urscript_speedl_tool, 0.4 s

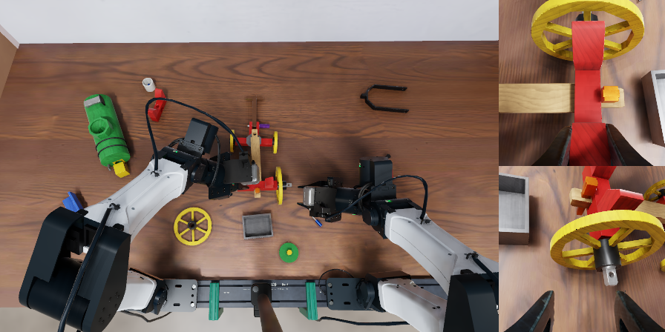R 131 711 174, -79 57 24, 6 -31 95, 35. L -17 702 205, 65 76 3, 3 1 -100, 20. Camera 794, 0 94 34, 100 0 0

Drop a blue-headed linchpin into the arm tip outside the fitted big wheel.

speedl(in_tool([-0.024, -0.047, -0.033, -0.11, -0.39, 0.58]), a=5) # right
rq_move(158) # right
speedl(in_tool([0.002, 0.000, 0.001, 0.00, 0.00, 0.00]), a=5) # left
rq_move(243) # left
